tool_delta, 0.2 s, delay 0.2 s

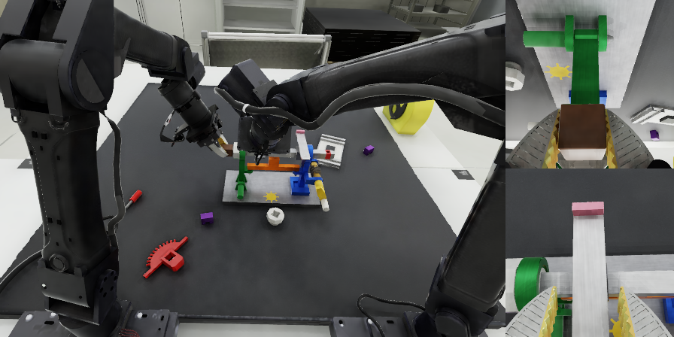R 31 349 495, -3 71 70, 100 5 -2, 32. L -55 390 518, 55 83 -3, 2 2 100, 22. Camera 522, 2 65 76, 100 -4 0

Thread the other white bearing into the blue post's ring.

R476496455496493508510 L500500500500500500478
